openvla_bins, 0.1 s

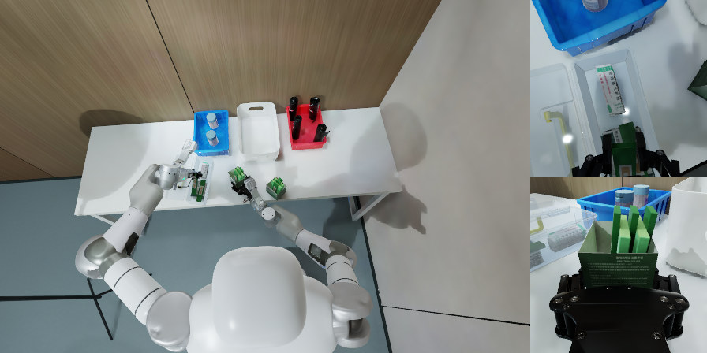R -121 21 1333, -55 -62 55, 82 -54 22, 66. L -317 -19 1257, 16 -7 98, 95 27 -13, 24. Camera 1286, -1 -39 -92

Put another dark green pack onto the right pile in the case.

128 128 128 128 128 128 223 126 129 133 117 123 122 77
